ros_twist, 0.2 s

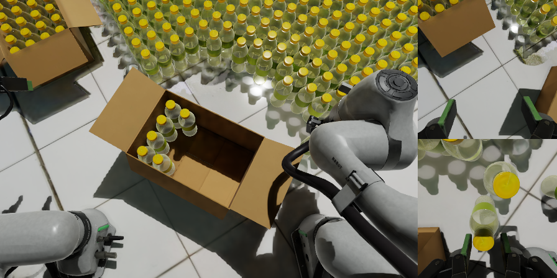R 279 -349 173, 0 0 -100, -45 -90 0, 45. L 343 445 370, 44 -2 -90, 3 -100 4, 90. Camera 57 -47 925, 28 3 -96, 2 -100 -3

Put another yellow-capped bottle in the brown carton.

right_twist: {linear: {x: -0.002, y: 0.000, z: -0.002}, angular: {x: 0.00, y: 0.00, z: 0.00}}
right_gripper: {position: 0.046}
left_twist: {linear: {x: 0.000, y: 0.000, z: 0.000}, angular: {x: 0.00, y: 0.00, z: 0.00}}
left_gripper: {position: 0.090}
